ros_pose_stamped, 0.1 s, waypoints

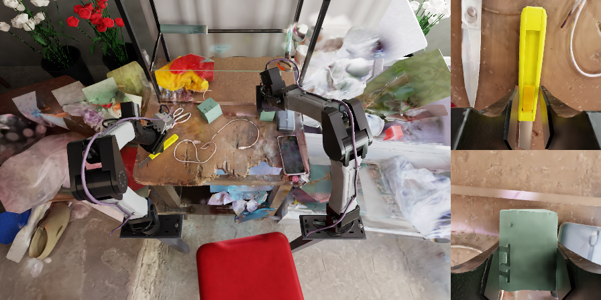R 474 -115 57, 65 4 -76, 6 -100 0, 53. L 300 320 25, 38 -34 -86, -65 -76 1, 24. Camera -164 37 855, 48 2 -88, 1 -100 -2
right_pose: {position: {x: 0.4741, y: -0.1151, z: 0.0566}, orientation: {x: -0.937, y: -0.030, z: -0.348, w: 0.011}}
right_gripper: {position: 0.0530}
left_pose: {position: {x: 0.3003, y: 0.3196, z: 0.0248}, orientation: {x: 0.905, y: -0.334, z: 0.245, w: 0.095}}
left_gripper: {position: 0.0245}

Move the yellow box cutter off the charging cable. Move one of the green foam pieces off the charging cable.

right_pose: {position: {x: 0.4741, y: -0.1129, z: 0.0565}, orientation: {x: -0.936, y: -0.032, z: -0.349, w: 0.008}}
right_gripper: {position: 0.0479}
left_pose: {position: {x: 0.3010, y: 0.3195, z: 0.0257}, orientation: {x: 0.904, y: -0.337, z: 0.247, w: 0.093}}
left_gripper: {position: 0.0195}
